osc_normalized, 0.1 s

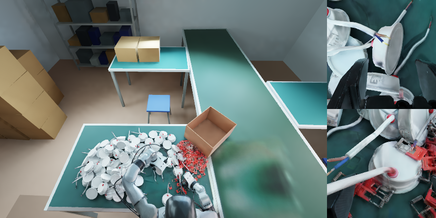R 262 -42 35, 65 59 -47, 69 -72 5, 76. L 294 122 86, -12 -20 -97, -79 62 -2, 49. Camera -41 54 1085, 65 4 -76, 4 -100 -1

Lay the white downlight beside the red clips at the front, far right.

[0.026, 0.019, -0.010, 0.000, 0.000, 0.000, -0.88, 0.015, -0.007, -0.028, 0.078, 0.015, -0.019, -0.19]
